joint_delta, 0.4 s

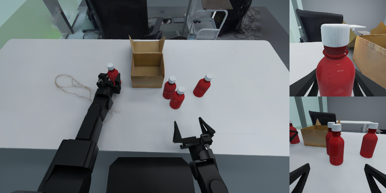R joints 32 3 8 -102 2 0 -20, 384 -141 85, 99 16 -1, 16 -99 0, 99. L joints 9 -6 -4 67 5 -9 15, 640 189 69, 98 -19 0, -19 -98 0, 51. Torso joints 43. Base. Camera 219 23 580, 50 2 -87, 0 -100 -2

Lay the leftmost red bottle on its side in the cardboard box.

L496501502540503501445459
